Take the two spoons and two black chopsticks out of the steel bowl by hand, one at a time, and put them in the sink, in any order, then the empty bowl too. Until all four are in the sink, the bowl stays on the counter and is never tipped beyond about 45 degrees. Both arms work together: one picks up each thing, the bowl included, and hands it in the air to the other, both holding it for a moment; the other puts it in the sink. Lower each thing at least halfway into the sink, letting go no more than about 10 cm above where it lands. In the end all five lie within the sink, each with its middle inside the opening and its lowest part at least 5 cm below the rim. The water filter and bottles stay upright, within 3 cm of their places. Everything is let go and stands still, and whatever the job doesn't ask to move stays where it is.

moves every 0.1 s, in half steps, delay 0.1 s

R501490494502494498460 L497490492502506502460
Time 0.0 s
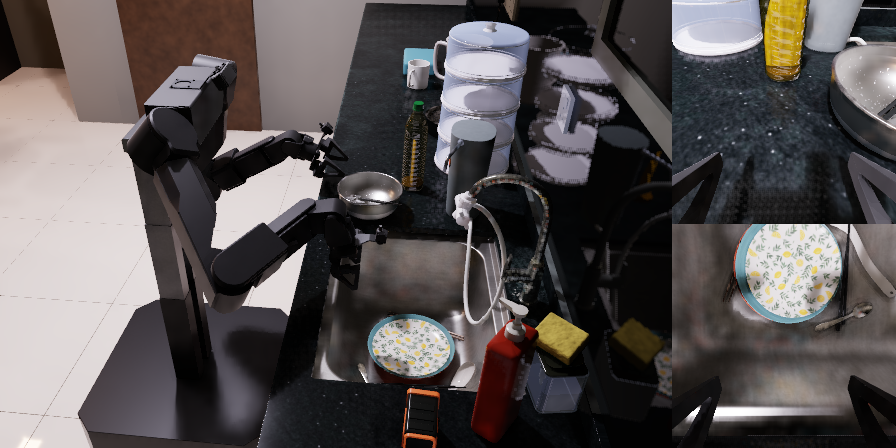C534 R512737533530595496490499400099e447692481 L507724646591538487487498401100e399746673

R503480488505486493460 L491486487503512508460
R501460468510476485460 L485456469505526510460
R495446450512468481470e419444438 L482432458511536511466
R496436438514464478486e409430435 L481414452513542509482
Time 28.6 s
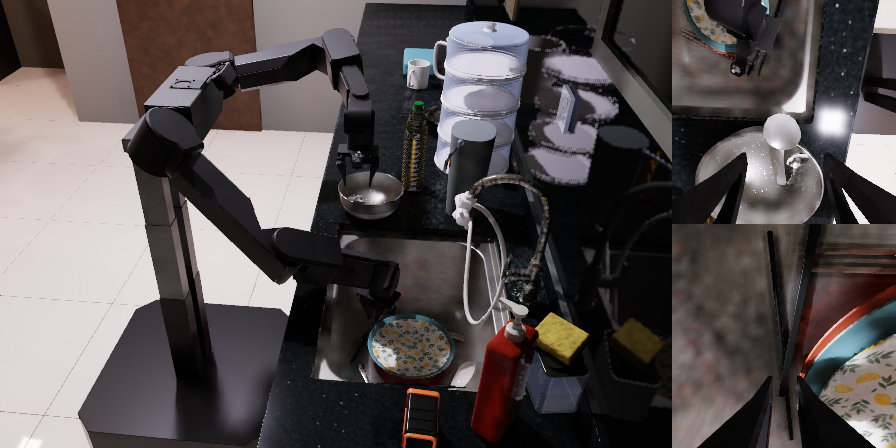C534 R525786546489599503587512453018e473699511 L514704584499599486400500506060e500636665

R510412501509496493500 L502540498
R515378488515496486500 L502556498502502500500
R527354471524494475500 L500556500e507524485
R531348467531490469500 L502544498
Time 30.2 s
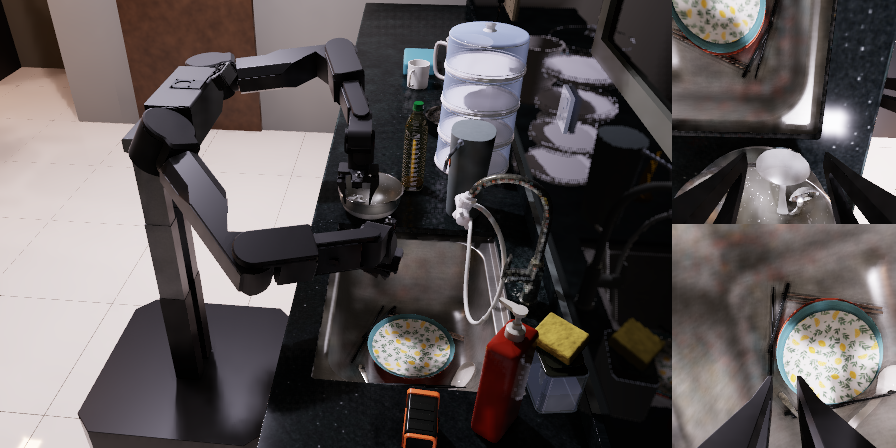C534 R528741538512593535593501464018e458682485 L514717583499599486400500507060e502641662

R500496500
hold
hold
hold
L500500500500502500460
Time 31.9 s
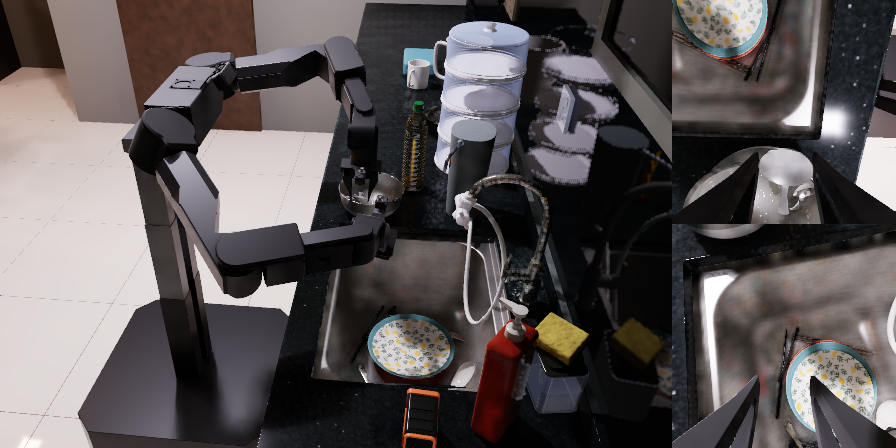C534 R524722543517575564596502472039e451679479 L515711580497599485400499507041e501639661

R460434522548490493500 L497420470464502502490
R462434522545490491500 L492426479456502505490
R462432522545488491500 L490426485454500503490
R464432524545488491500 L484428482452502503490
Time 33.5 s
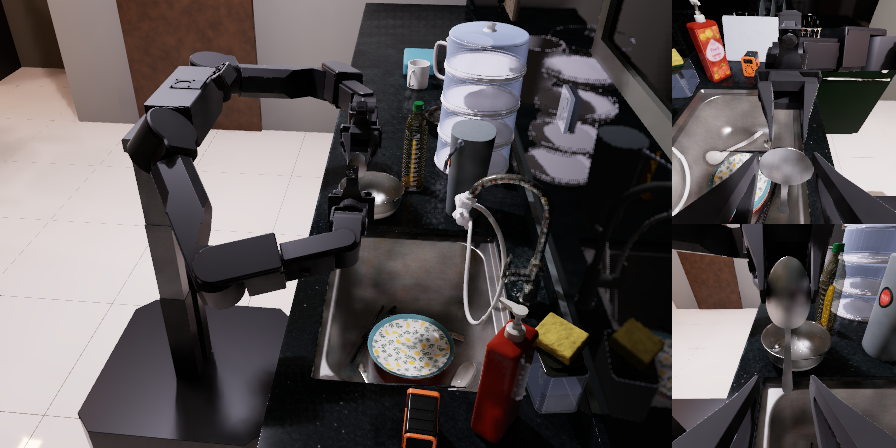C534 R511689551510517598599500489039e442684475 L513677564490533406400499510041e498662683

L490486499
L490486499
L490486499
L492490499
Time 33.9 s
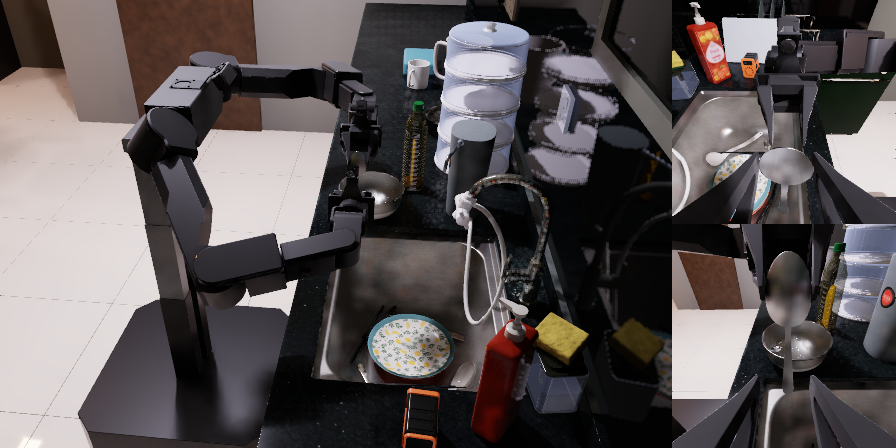C534 R511690552510517598599501490039e442684475 L513676564490533406401499510041e498662683

L494494501
L498496500
L498496500
hold
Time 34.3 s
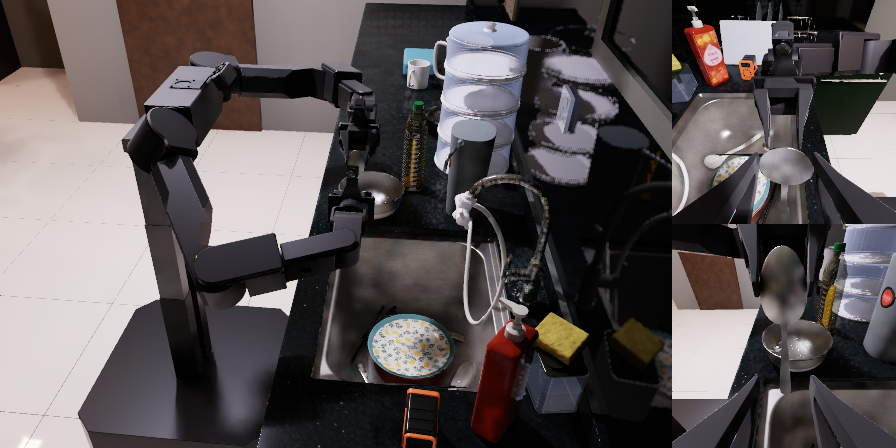C534 R511690552510517598599501490039e442685475 L512676563489532406401500511041e498662683

hold
R501502512
R503506526
R501510552
R499508572
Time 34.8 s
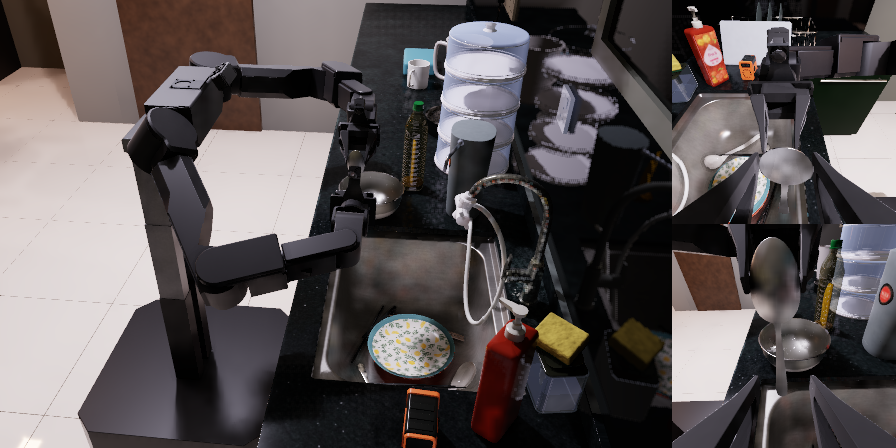C534 R513691554512518598599502488039e443686476 L512676563489532406401500511041e498662683

R495502569502496496500
R492500555500496496500
R493498531
R494496521
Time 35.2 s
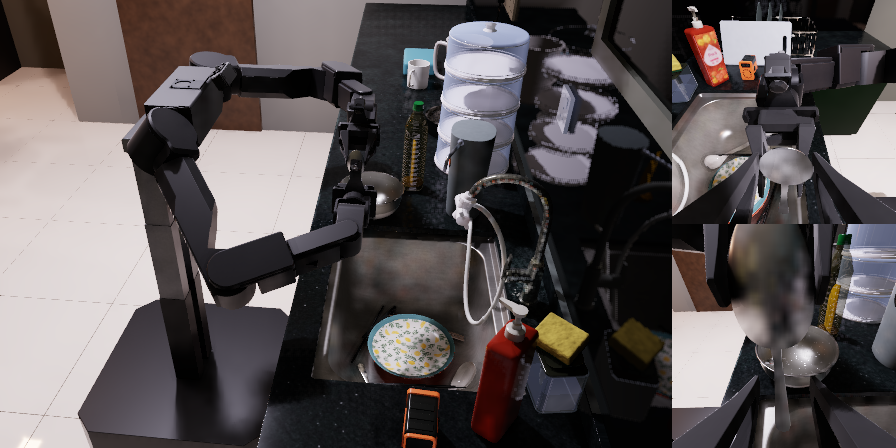C534 R513693566511517598599502488039e447691480 L512676564489532406401500511041e498662683

R495496513
R495496507
R494498505
R496498502
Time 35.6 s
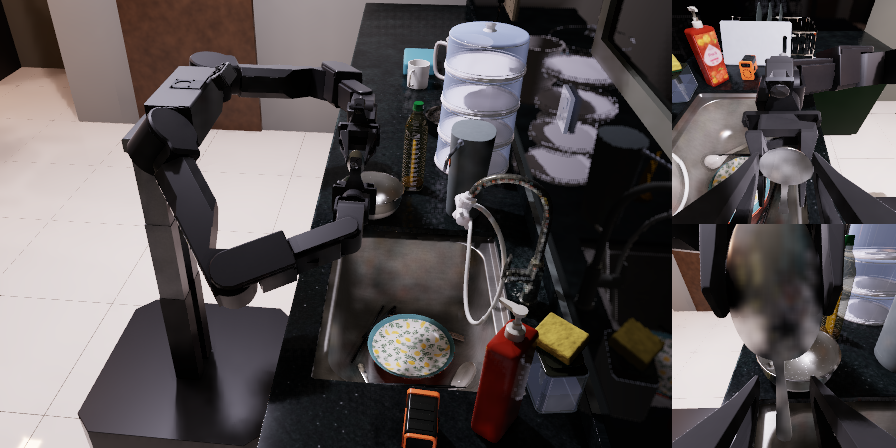C534 R513693568511517598599502489039e447691481 L512676564489532406401500511041e498662683

R496498502500498498461
R498496502500498498461
R498498502500500500476
R500498502500500500493
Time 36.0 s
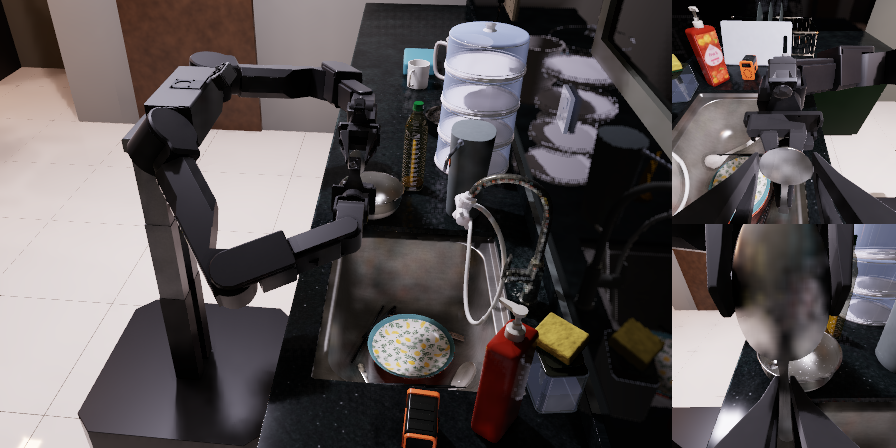C534 R513693568510518598599501489008e447691481 L512676564490532406401500511041e498662683

R498498500500500500493
R498498500500500500493
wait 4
L500502500502500500522
L500502500500500500522
L500502500500500500520
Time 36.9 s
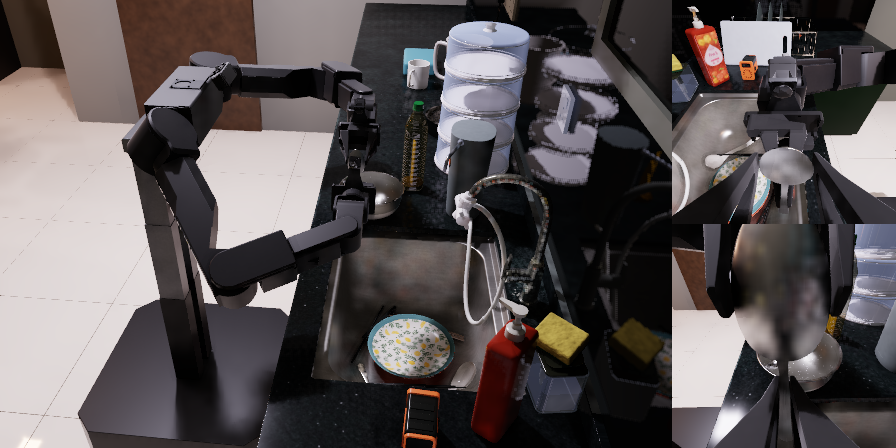C534 R512693568510518598599501489008e447691481 L512676564490532406401500511050e498662683

R504500498
R506502497
R506500497
R504500496
R504508483496500500493 L501494514
R505516471492502503493 L503490530
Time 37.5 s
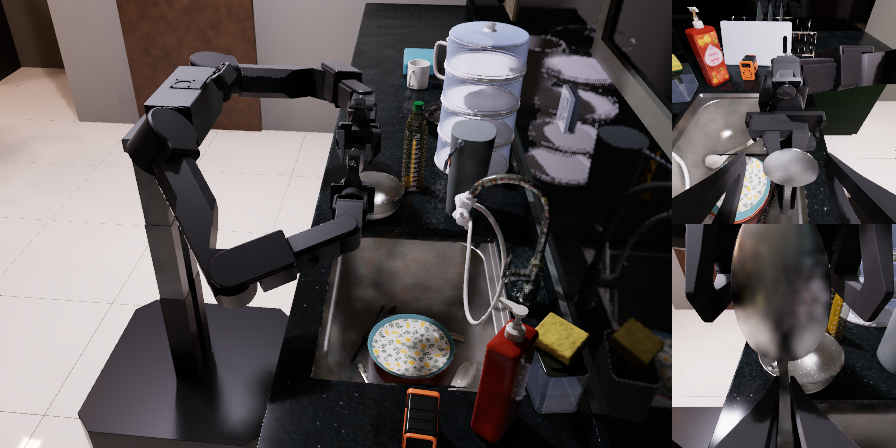C534 R512693568510518598600500490008e447691480 L512676564489532406401500511062e498662684

R512534438481506508493 L506494558508500501500
R513544414471508511493 L512496579516502498500
R530552417463512512493 L514516577530506497500
R535558434459510514493 L511542565542508500500
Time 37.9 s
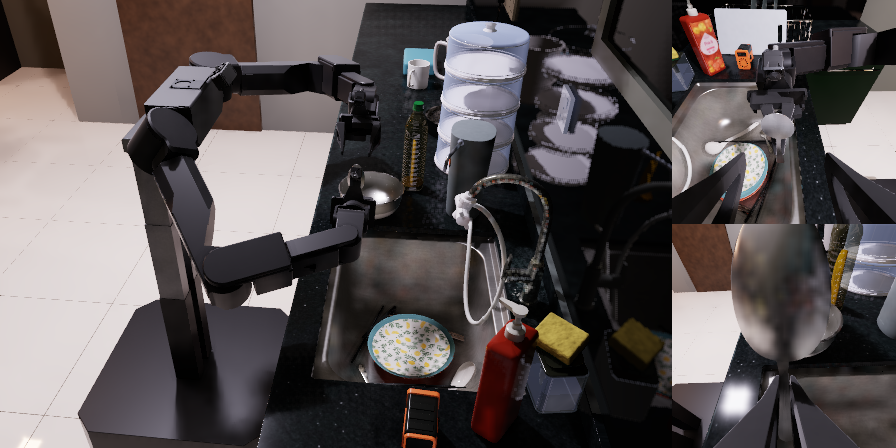C534 R513702558510534593599505488008e446686478 L511676575486540410401499515062e495659690

R536564462457508516493 L516560557548508501500e500472498
R540568476455510517493 L520562554550508501500e505478487
R539568488455508517493 L521564552549508503500
R537568492455506517493 L517566548548510501500
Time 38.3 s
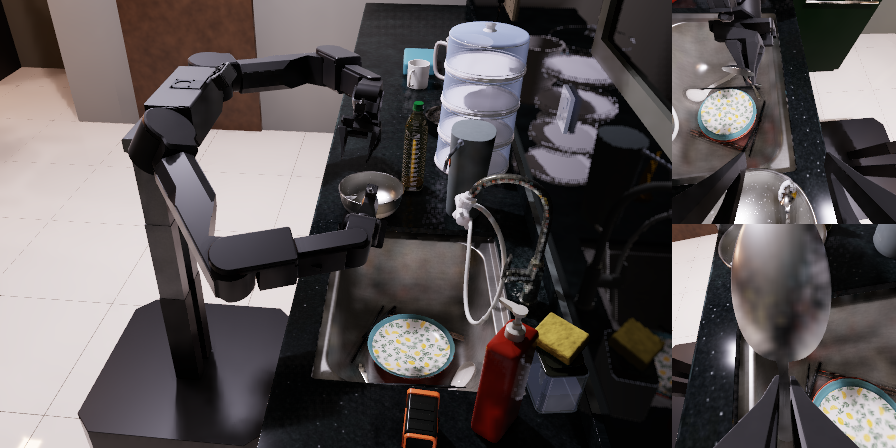C534 R519717548510564576597512478008e450680478 L512688588478569431403492522062e495653692

R537568490455506515493 L517572547548510501460
R539570484455506515493 L513578551551510503460
R535574488455506517493 L515578549548508501475
R533580493455508515493 L513572545546508501495
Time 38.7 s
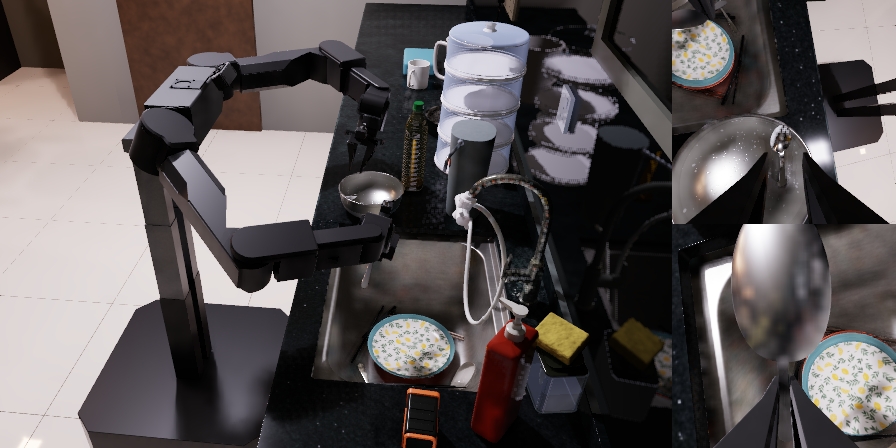C534 R524733545503586551594515469008e459679485 L512703600473589463405482527022e497649686

R521594504459506514493 L511550533534506500500
R509606507463506514493 L512532519522504500500
R497620512463506516493 L511512509510500499500e503464476
R486636516464506518493 L510502503e500458478
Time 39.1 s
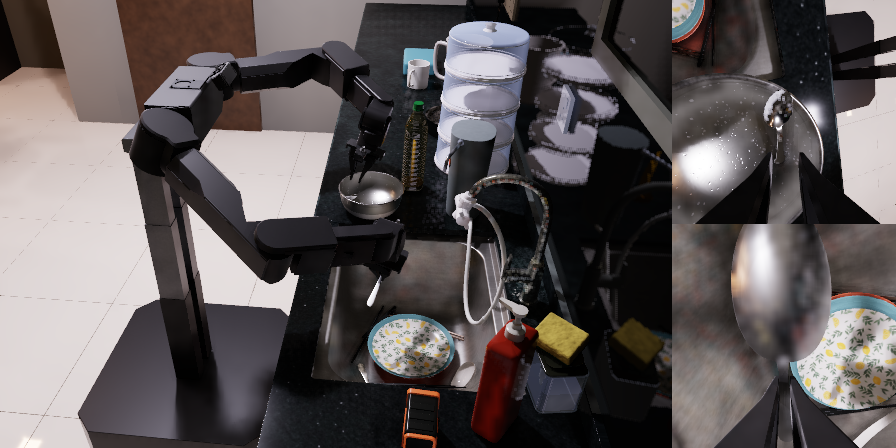C534 R529751545497597523591512460008e469682496 L513713605471594484407476528021e499648680

R480640516468504517493 L511494507
R479630514470504517493 L508498499
R486604503477506512493 L506504499
R490586501487504507493 L506504499e501480486
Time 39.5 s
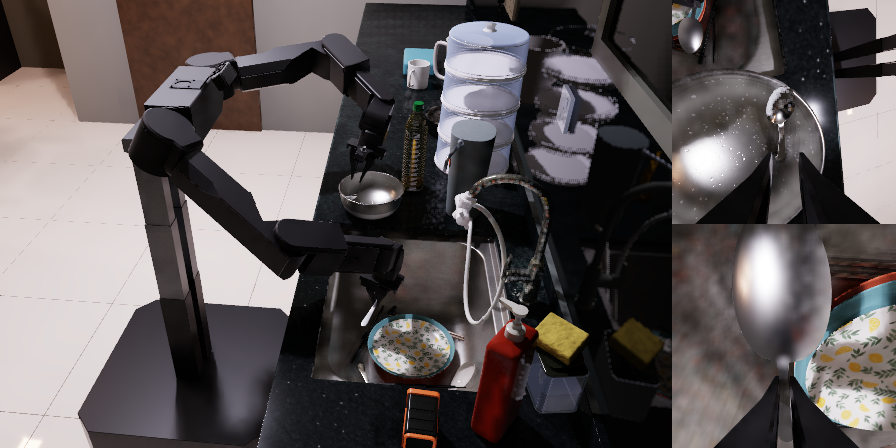C534 R527775548488599501589511455008e476691509 L514712606472595485407477528021e499643678

R491558493492504505493 L504502500e501476486
R491538491496504504493 L507496505
R493520495498500502514 L504494498
R494512499498500500514
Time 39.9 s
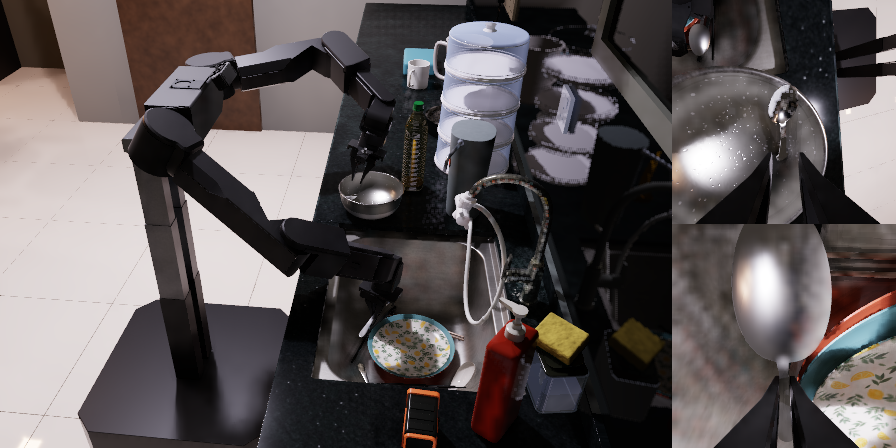C534 R526785547486599498587511452008e477695516 L514713606472595486407476527021e499641677

R494510505498498500512
R492508503e503498506
R492508503
R496504504
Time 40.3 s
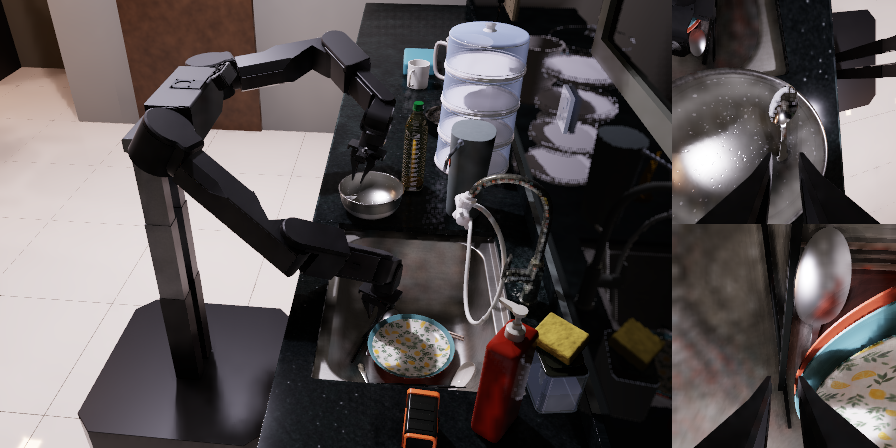C534 R525786546486599496587511453020e478695517 L514713606472595485407476527021e499641677

R501500506
R503498506
hold
hold
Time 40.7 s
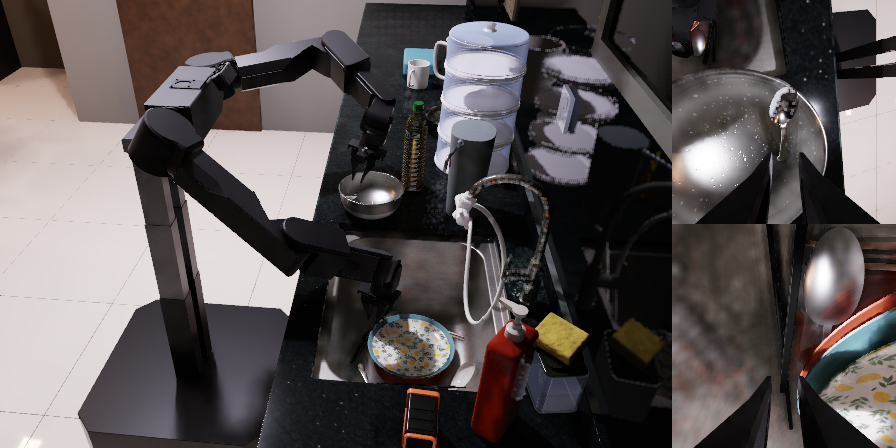C534 R525786547485599496588511453020e478695517 L514713606472595485407476527021e499640676

hold
hold
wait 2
R500480500 L498512502
R502458500 L494522503500502500500
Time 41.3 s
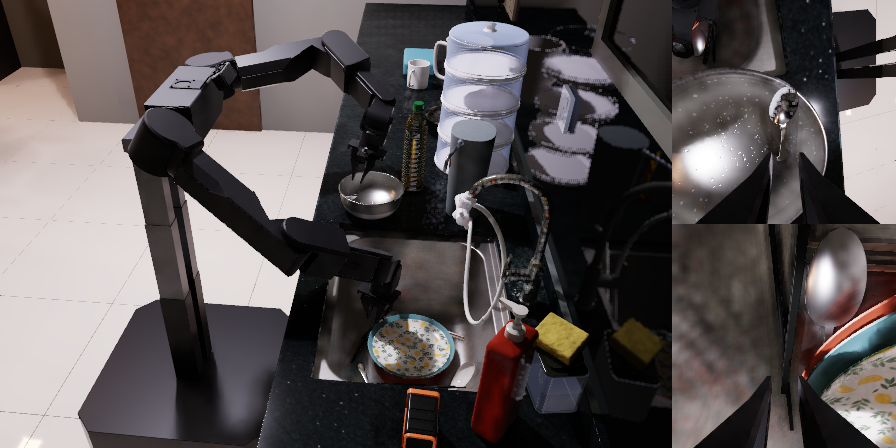C534 R525786547485599496587512453020e477695516 L514713606471595485407476527021e499641676

R509414493509498493500 L490544505500506500500
R521378474517498486500 L484560506500508502500
R526358455525496473500 L480560502500504504500
R524360455535494466500 L486546497
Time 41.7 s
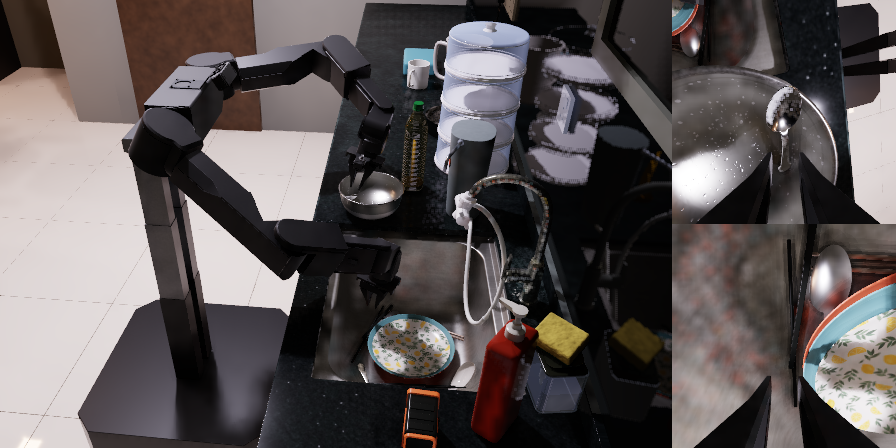C534 R525771547489599504589512455020e474689506 L513720607471595486408476530021e500644676

R510368459537490468500 L490528497
R510372459535490470500 L489520495
R511396469528494475500 L492510497
R511422475518498480500 L494506497
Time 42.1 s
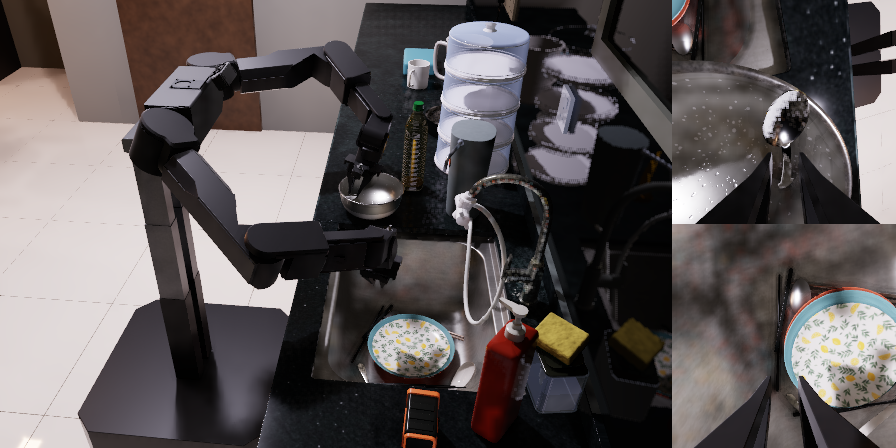C534 R527748540507595529593504463020e463680489 L512725606471595486407476529021e500648676

R505460485509498491500 L494504497
R503480492 L496504496
R505486493 L494504497
R507488491 L494504497
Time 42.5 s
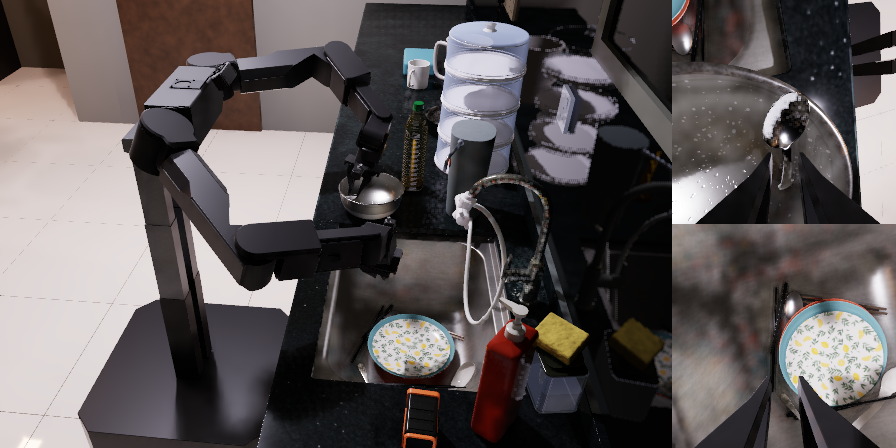C534 R528742539511593535593502465020e460677485 L512725606471595486407476529021e500648676

R505488491 L496504498
R507488491 L496502498
R505488491
R503492492
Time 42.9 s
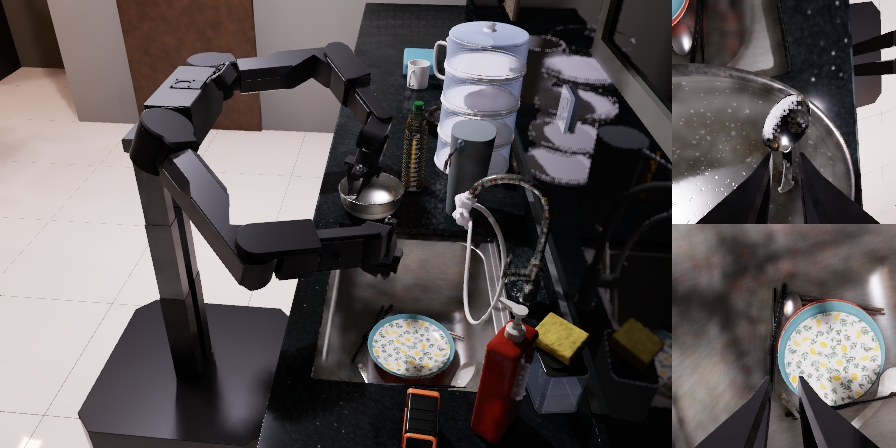C534 R528741538512593535593501464020e460677485 L512726606471595486408476530021e500649676

R501498494
hold
hold
hold
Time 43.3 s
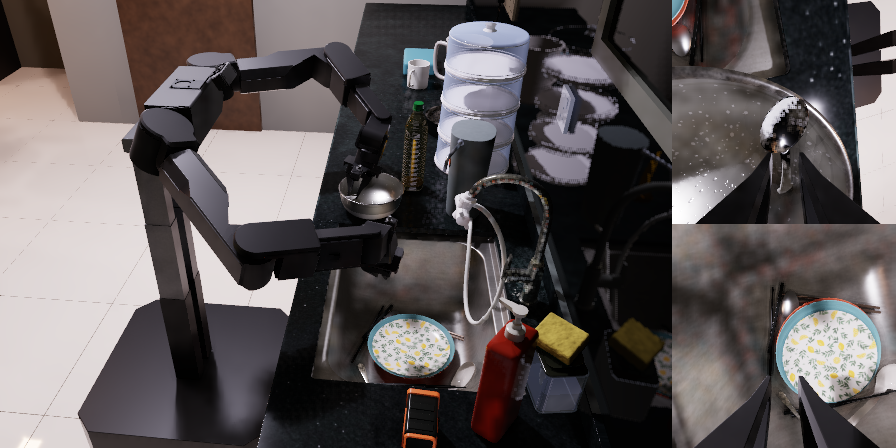C534 R529741537513593535593501464020e460677484 L511726606471595486408476530021e500649676

L500500500500500500480
L500500500500500500480
L500500500500500500493
L500500500500500500494
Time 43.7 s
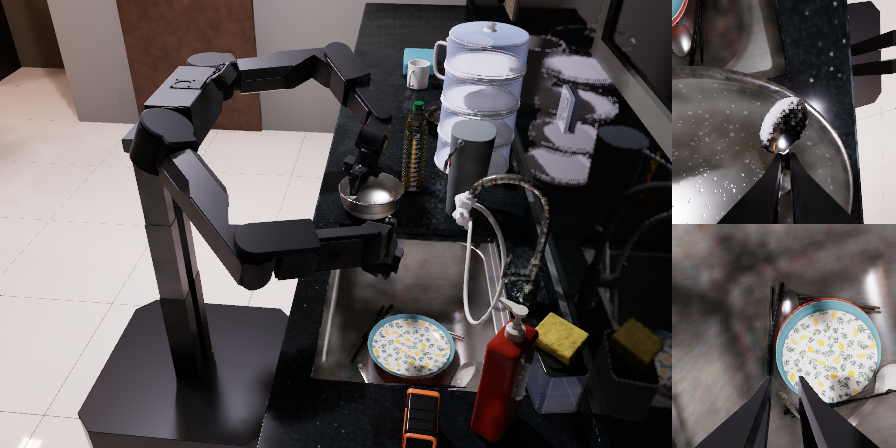C534 R529741537513593535593501464020e459677484 L511726606471595486408476530007e500649676

L500500500500500500494
hold
R494488505506498497519 L502494500
R491478509514496497519 L506488499
R479456510527494493511 L510464497
R471442513539492492500 L514444495
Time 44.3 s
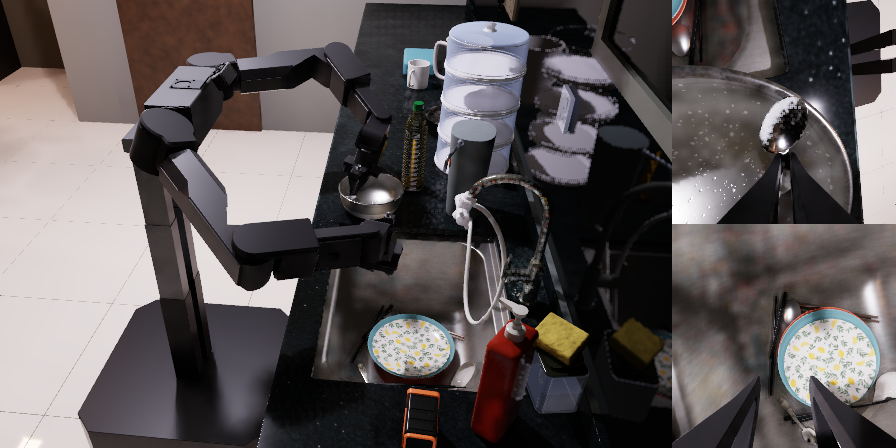C534 R528737540514589543594501466038e458676483 L511725606470594486408475530007e500648676

R463434512545490489500 L518426480488496497494
R459440514545490491500 L515424468477492496494
R454444519546488493500 L507438453466486500494
R456442521548488493500 L502446443456486501494
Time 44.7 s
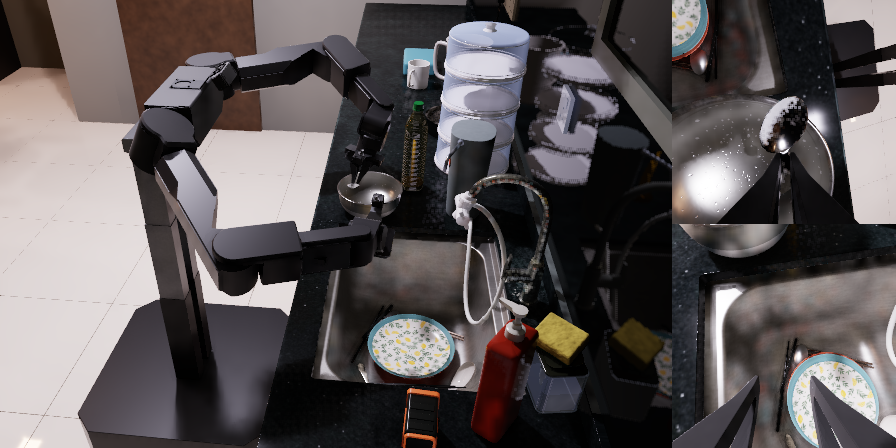C534 R523720543517569571597502475039e450675477 L512713600471592475407479531007e499644677

R458440520548490493500 L502454443452486499494e492542543
R459444516546490493500 L498462442452484501494e494556539
R459444516546488493500 L492462439450484503494
R464446518544490493500 L496458438450486501494
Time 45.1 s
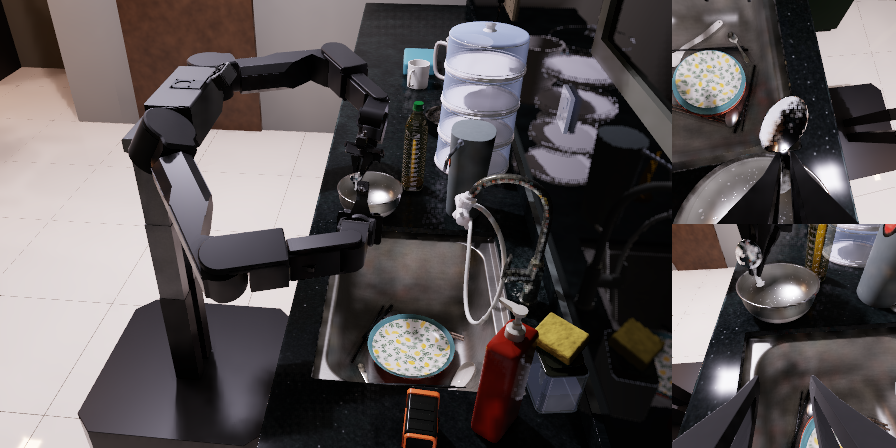C534 R516704548514538591599501484039e445678474 L513704586476578442404490525007e498651683

R471464513532494497500 L496456438450486501494
R477484510520494498500 L498460440452484501494
R484498506510496501500 L494460442452486501494
R492508505 L492460441454488501494e497572492
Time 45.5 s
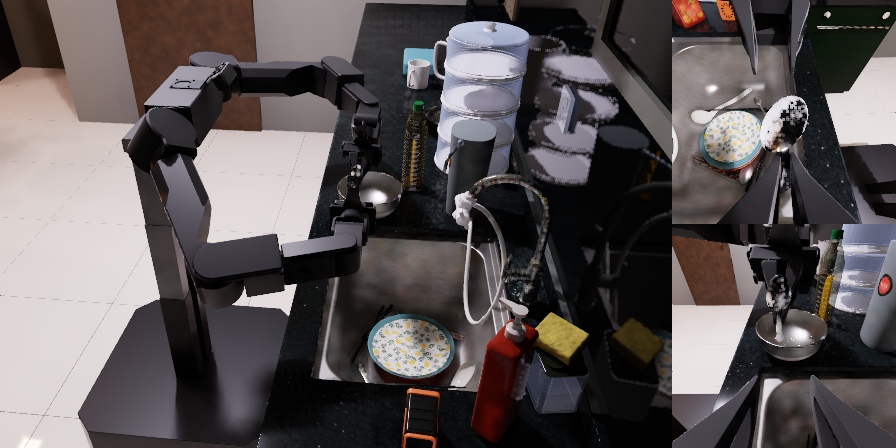C534 R512695550511518598599499489039e442682474 L513695572485551415401498516007e498662685

R492514505 L492474459468492501494e497558490
R492514505 L486480465476498504494
R492514505 L494488484490500501494
R494512505 L504490496
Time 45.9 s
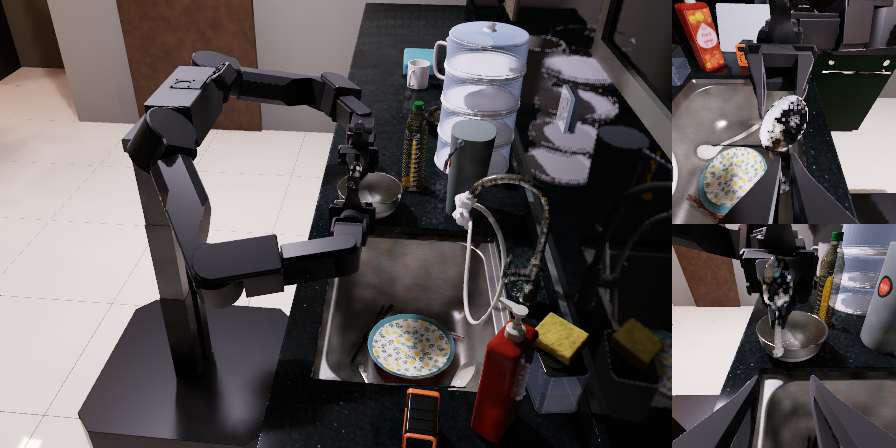C534 R512695550511518598599499489039e442682474 L512691564489532406401499511007e497672684

R496506502 L506494501
R498504502 L504496502
L506496501
L504498502
L504498502
L504498502
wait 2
R500502516
R501506530
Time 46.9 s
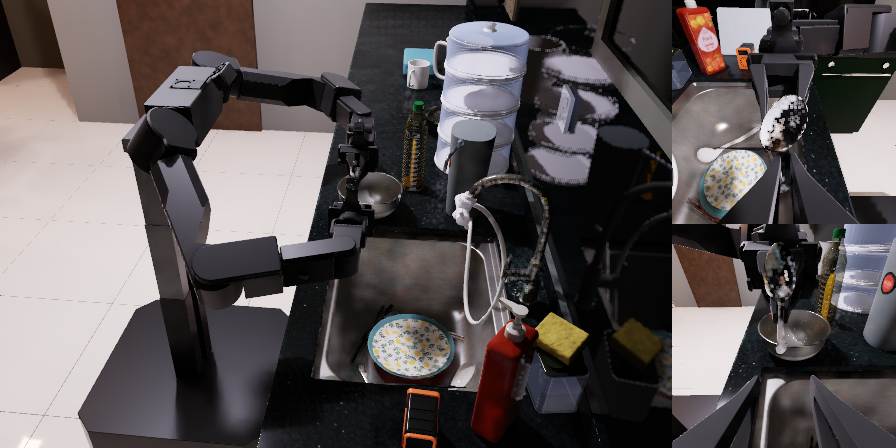C534 R511696550511518598599500489039e442683474 L511691564489531406401499511007e497672683

R496510557
R497512573
R493512569
R494508555
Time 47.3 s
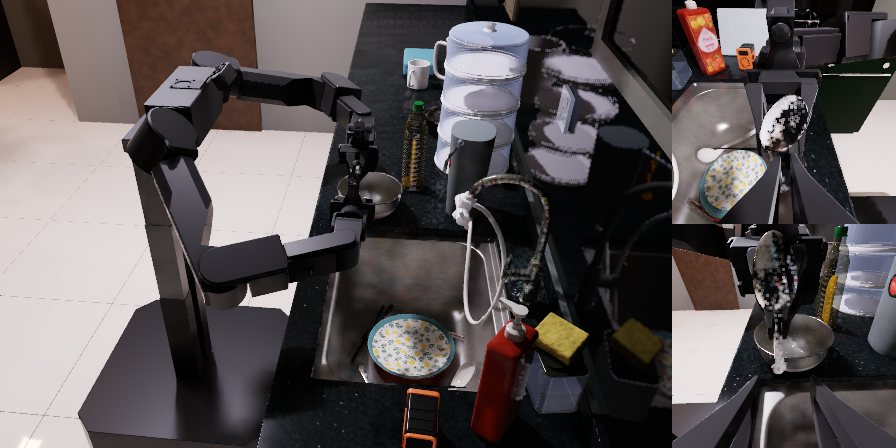C534 R512698561512516598599501488039e444686477 L512690564489531406401499511007e497672683

R497508532
R496508519
R499506508
R498506504
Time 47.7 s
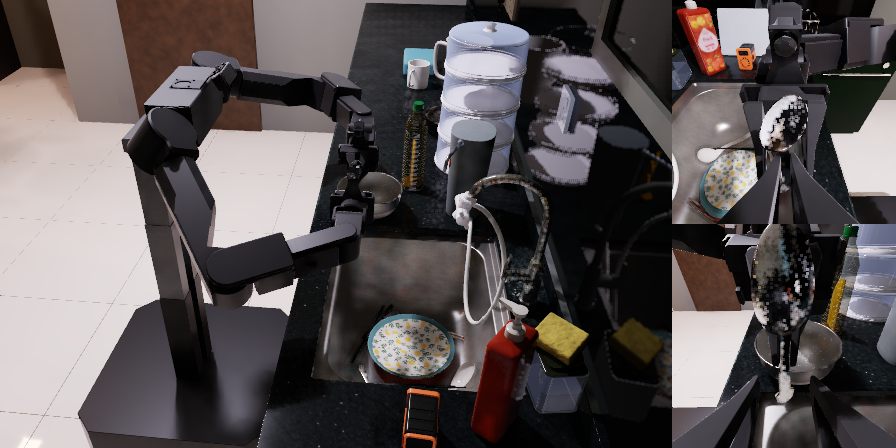C534 R512698567511516598599501489039e446689479 L512690564489531406401499511007e497672683

R498504502
R498504502
R498504500498500500461
R498504500498500500461
R498504500498500500476
